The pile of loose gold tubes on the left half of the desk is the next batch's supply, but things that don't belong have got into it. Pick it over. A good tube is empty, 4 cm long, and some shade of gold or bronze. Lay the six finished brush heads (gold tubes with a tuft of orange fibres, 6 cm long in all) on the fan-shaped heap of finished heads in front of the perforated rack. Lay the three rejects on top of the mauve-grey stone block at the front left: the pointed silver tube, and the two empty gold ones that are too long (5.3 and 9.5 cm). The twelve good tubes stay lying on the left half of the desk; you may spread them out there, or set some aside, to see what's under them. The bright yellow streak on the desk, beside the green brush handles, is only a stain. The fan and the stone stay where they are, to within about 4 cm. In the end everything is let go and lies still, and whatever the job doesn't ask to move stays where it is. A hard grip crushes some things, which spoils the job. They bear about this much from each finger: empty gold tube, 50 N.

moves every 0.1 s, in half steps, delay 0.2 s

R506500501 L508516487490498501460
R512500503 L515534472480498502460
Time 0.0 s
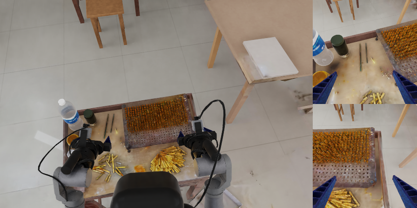C562 R533767360484560578598501520104e549760256 L425766352509558581599499490103e419761244

R527500507e554490502 L524540466474500501460e470494515
R537500508e574486500 L522544464472498501460e458492519
R549504510 L522546462472498503460
R553504510 L522548462472498503473
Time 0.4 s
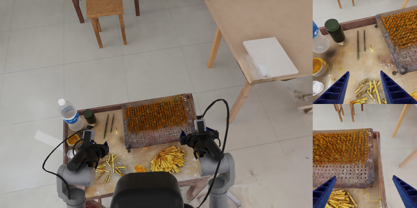C562 R536766360483560578598501520104e553759256 L427773346506570571600498493050e417761246

R559502513 L522548464472498503488e479492524
R561502513e553482498 L522548462472498501500e469488527
R561502513e551480498 L520550462470500503500
R559504511 L522550466472498503500
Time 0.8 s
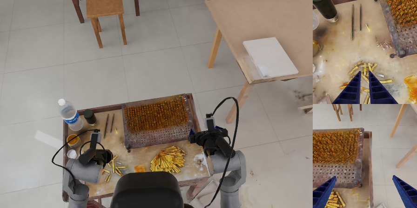C562 R546766363483560578598501520104e562757256 L431783338504583555600499495016e414759251

R536502506 L516530482484498502500e480490520
R526500505 L512526485486500500500e467486520
R522500504 L508530485484500502500
R525500507 L510530483484500502500
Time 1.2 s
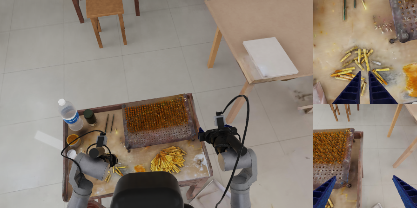C562 R556767365483560578598501520104e569754256 L434792332502592539600499497015e411758256

R518500504 L510522487488500501500e473486521
R512500503 L503518492490500501500e471484521
R508500503 L502518498492500501500
R506500503 L504516498492500501500
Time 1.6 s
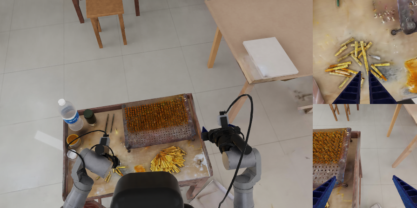C562 R559767365484560578598501520104e571753256 L436797329501595531600499498015e407756259

R506500503 L504514498494500501500
R504500502 L504512498494500499500e476484517
R504498502 L504512496494500499500e467480520
R506498503 L498512500496500504500
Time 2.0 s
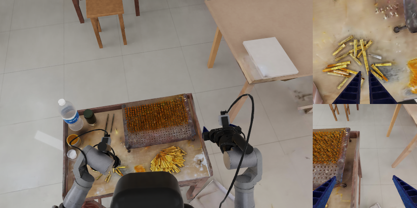C562 R560767365484560578598501520104e571753256 L437800328501597526600500498015e406754262

R506498501 L504510498
R502500500 L502504500
Le487490509
Le487490509
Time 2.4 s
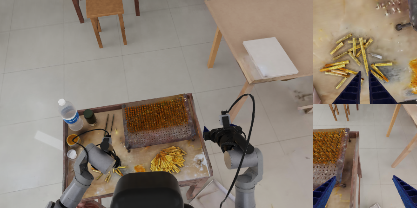C562 R561767366484560578598501520104e572753256 L436802328500597523600501499015e403752264

hold
hold
hold
hold
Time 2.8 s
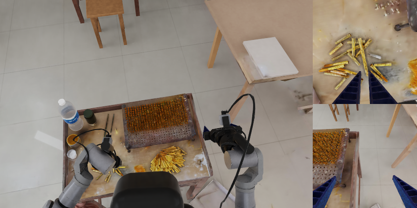C562 R561767366484560578598501520104e572753256 L437802328500597523600500499015e402751265

L499512506496492500500
L498526514494482499500
L500532514496480500500
L499532510496482500500e494492513
L499528506498488500500e484486514
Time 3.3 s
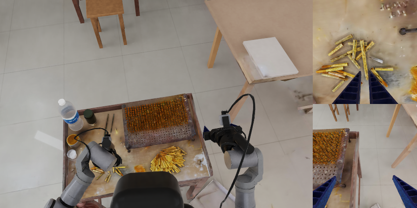C562 R561767366484560578598501520104e572753256 L436806330498598521600500507015e403751266

L495524506500494502500
L500518502
L500512504
L502508502500500498490e485488508
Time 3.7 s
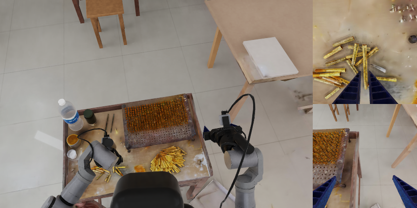C562 R561767366484560578598501520104e572753256 L436811331497598519599500515015e402750268

L502504500500502500490e481486510
L498498502
hold
L500488500
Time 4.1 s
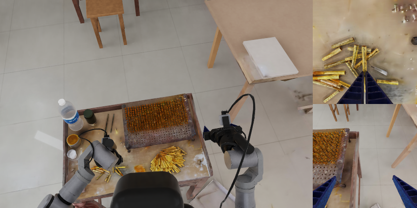C562 R561767366484560578598501520104e572753256 L436813331497598519599500515005e400749269

L500480500e480482514
L502464502500500498507e476474519
L500452504
L502452502
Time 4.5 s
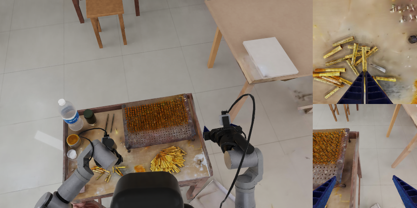C562 R561767366484560578598501520104e572753256 L436810331497598518599500515005e399747271

L500454504
L500474502e482476518
L500490504e485480512
hold
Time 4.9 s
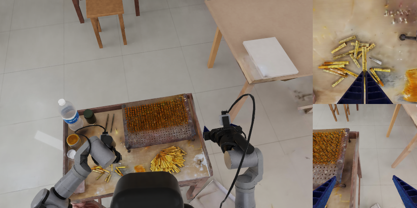C562 R561767366484560578598501520104e572753256 L436801331498598518599500515005e396744273

hold
hold
L485492488500498500500
L468484478498496500500
L449488468496496500500e446468480
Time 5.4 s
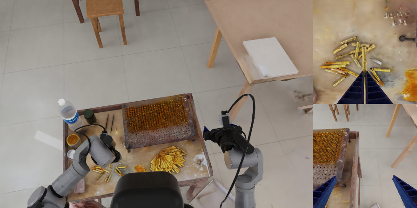C562 R561767366484560578598501520104e572753256 L436800331498598519599500515005e393741274

L444492463496496500500e436460475
L438498459494496501500
L444500457494496499500
L440500461496494500500
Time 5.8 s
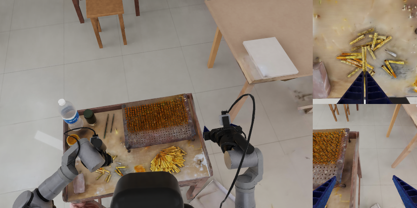C562 R561767366484560578598501520104e572753256 L426798324497599516598500517005e384736269

L440502461496494500500e446452458
L440504461496494500500e448446460
L440508459494496499500
L448514460494496497500
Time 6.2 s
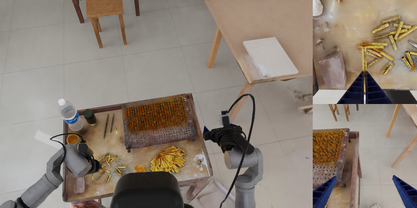C562 R561767366484560578598501520104e572753256 L413798316497599513598500521005e374729261

L448518466496494500500
L461524473
L472528481
L483526488
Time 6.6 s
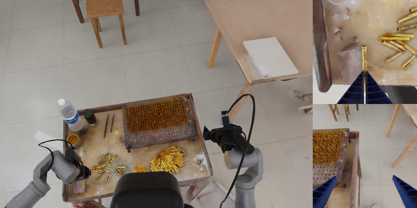C562 R561767366484560578598501520104e572753256 L403801309498600509597500524005e369723252

L491520495
L496512498498498500514
L498506496498498500507
L500500498
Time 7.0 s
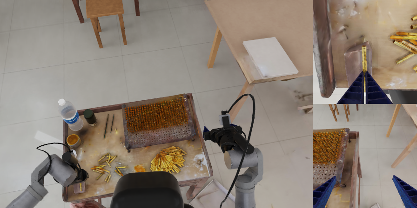C562 R561767366484560578598501520104e572753256 L400805307498600509597500524007e368723249

L500496498
L500482496
L500466496
L500458500500500500511
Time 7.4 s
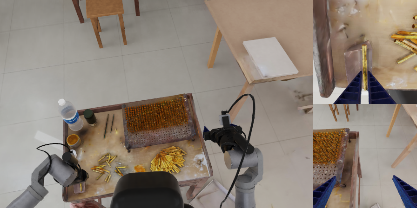C562 R561767366484560578598501520104e572753256 L400805307498600508597500525012e368723249

L500456498500500500511
L500472502502500500506
L500492502
hold
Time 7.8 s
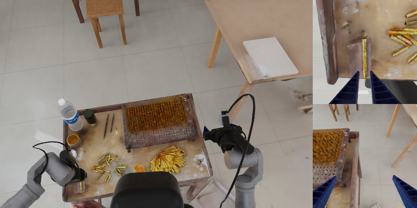C562 R561767366484560578598501520104e572753256 L400797306498600509597500525022e366720249

hold
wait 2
L517494512500490500489
L534486522498480500489
L551488532500476500494
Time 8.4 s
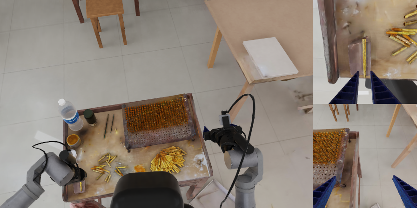C562 R561767366484560578598501520104e572753256 L401797307497600508596500528018e368721252

L554496534500472500500
L559500533498472498500e529516560
L556500535498472498500e527504563
L554500536500474500500
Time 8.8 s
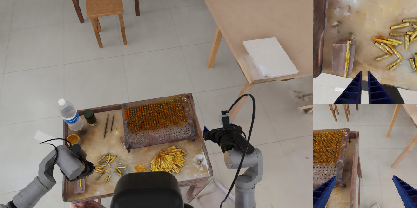C562 R561767366484560578598501520104e572753256 L411795312497600507589500546012e372727260

L554502534498474500500
L556502535498472500500
L554504534500472500500e536496556
L557506533498472500500e534488556
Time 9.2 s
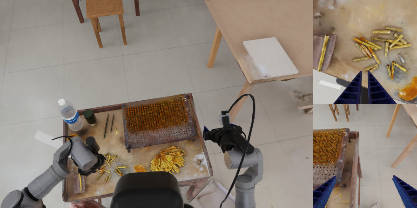C562 R561767366484560578598501520104e572753256 L423796320496600506577499564012e380730271

L551506532498474502500
L532504520498484500500
L524506517500488500500
L528508519500484500500e517482530
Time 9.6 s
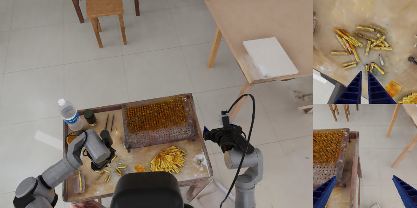C562 R561767366484560578598501520104e572753256 L435797326496600504563499578012e388730282

L530506518498486500500e514476534
L514504516500490502500
L515510510500490500500
L511512505500490500500
